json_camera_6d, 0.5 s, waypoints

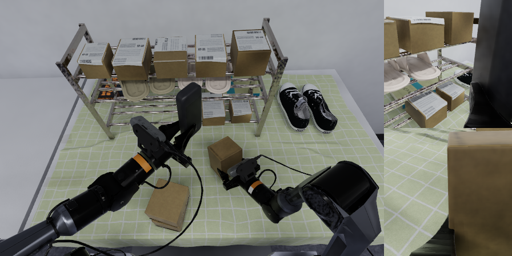R 137 134 751, -45 -39 80, 86 -43 28, 79. L -12 -5 510, 68 -61 41, 73 54 -42, 24. Camera 749, -3 -58 -82
{"right": {"position": [0.137, 0.134, 0.751], "rotation": [-0.240, -0.815, -0.528, 0.858, -0.433, 0.278], "gripper": 0.079}, "left": {"position": [-0.012, -0.005, 0.510], "rotation": [-0.035, -0.584, -0.811, 0.732, 0.538, -0.419], "gripper": 0.024}}

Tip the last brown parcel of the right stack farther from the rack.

{"right": {"position": [0.146, 0.151, 0.758], "rotation": [-0.256, -0.827, -0.501, 0.862, -0.430, 0.269], "gripper": 0.078}, "left": {"position": [-0.012, -0.004, 0.510], "rotation": [-0.035, -0.583, -0.812, 0.732, 0.538, -0.418], "gripper": 0.000}}
